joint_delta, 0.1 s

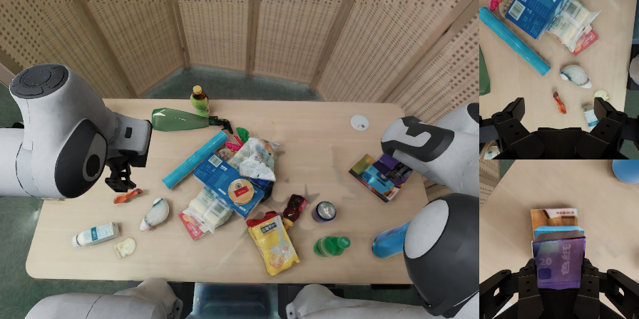R joints 7 7 -37 -140 7 145 55, 419 -500 137, 0 -1 -100, -70 72 0, 43. L joints -1 -41 1 -153 1 112 45, 330 252 324, 0 0 -100, -100 0 0, 85. Camera 119 -13 920, 37 2 -93, 4 -100 0

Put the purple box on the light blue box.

R499513502499517511488460
